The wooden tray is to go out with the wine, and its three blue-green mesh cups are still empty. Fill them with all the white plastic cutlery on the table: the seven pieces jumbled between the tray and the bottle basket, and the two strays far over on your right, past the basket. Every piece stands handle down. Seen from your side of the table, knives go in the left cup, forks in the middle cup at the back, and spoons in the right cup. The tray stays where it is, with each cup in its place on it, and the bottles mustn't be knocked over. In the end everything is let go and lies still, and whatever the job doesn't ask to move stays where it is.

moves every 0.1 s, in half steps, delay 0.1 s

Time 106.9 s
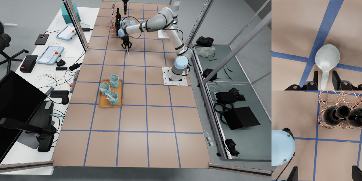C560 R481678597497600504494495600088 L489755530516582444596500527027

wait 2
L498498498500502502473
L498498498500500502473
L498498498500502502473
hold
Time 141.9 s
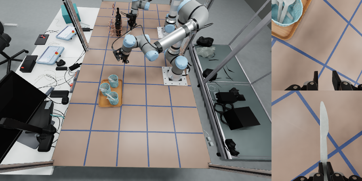C560 R498726590484596475416500554010 L480699441478593531450462578027

R537468293498474502490
R554466276496472502490
R572464273496472502490
R590462263496472502490
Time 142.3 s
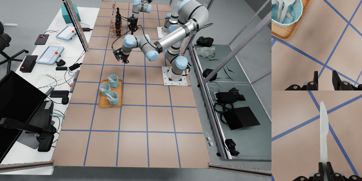C560 R503722562486595472410500544010 L480699441478593531450462578027

R576470313496478502490
R584470323496478502490
R587472339496480502490
R587472351496480502490
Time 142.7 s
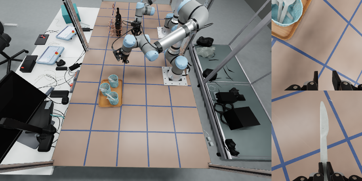C560 R513718539489595470406500535010 L480699441478593531450462578027

R580476371496484502490
R563482402498488500490
R542488437498492500490
R525492463
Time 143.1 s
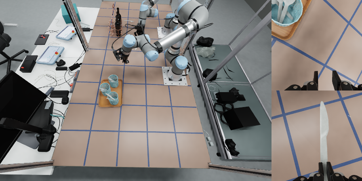C560 R522715524490594468404500529010 L480699441478593531450462578027

R513496480
R508498490
R504498494
hold
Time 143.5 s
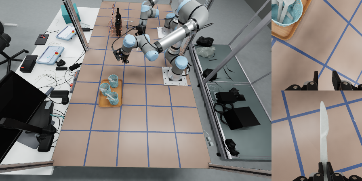C560 R524715522491594467404500528010 L480699441478593531450462578027

hold
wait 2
L500502506
L505504522504496496500
L512508550508492492500
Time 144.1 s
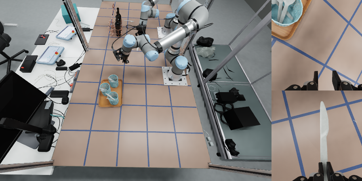C560 R524715521491594467404500528010 L480699441478593531450462578027

L523512581514486486500
L534516615519478477500
L547520644525472471500
L562522668527468465500
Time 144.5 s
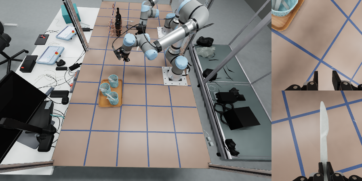C560 R524715522491594467404500528010 L483701451482592535442461572027

L576524686529464459500
L591524695528462453500
L603524699526460449500
L613522696524458445500
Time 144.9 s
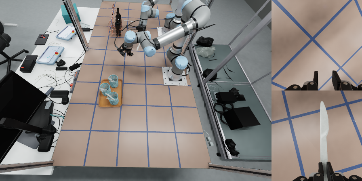C560 R524715522491594467404500528010 L492704473492589544426465558027

L620520688520460443500
L624518676516460443500
L624516660512464446500
L617514640510468450500
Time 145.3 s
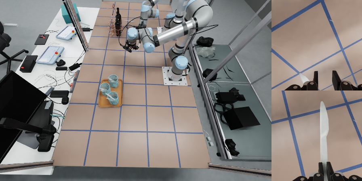C560 R524715522491594467404500528010 L506706495504586551411480541027

L606512618506472454500
L589510595505478462500
L566508570503484472500
L544504545501490482500
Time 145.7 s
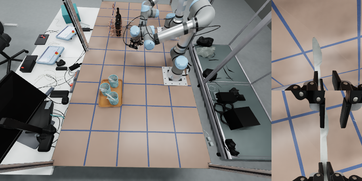C560 R524715522491594467404500528010 L518708509514583554405496531027

L527502527502494490500
L514502514500496494500
L508500508
L506500504
